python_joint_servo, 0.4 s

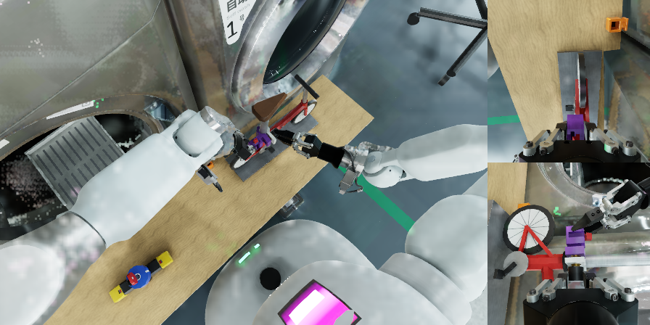R joints -7 -2 -90 118 -20 -11 51, 391 -284 407, 91 39 -13, 14 1 99, 24. L joints -45 -85 92 -89 92 -32 -23, 413 -200 411, -4 -47 -88, 100 -7 -1, 25. Camera 203 13 1180, 23 -20 -95, -66 -75 0
right.servo_j([-0.126, -0.041, -1.567, 2.056, -0.357, -0.192, 0.886])
right.gripper.move(0.024)
left.servo_j([-0.792, -1.478, 1.601, -1.554, 1.610, -0.556, -0.394])
left.gripper.move(0.025)

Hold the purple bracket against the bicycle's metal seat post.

right.servo_j([-0.102, -0.228, -1.349, 2.212, -0.198, -0.019, 0.390])
right.gripper.move(0.008)
left.gripper.move(0.010)
